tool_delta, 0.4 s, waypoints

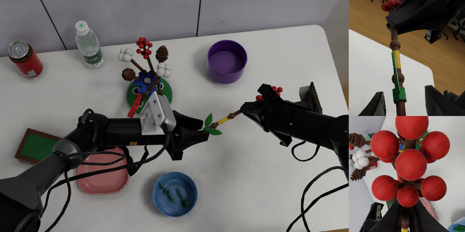R 159 773 308, -65 60 47, 43 80 -42, 7. L 55 791 267, 96 26 11, 24 -53 -82, 37. Camera 1018, 0 94 35, 100 0 0

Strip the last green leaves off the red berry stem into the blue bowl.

R500500500500500500493 L498494516501501499499
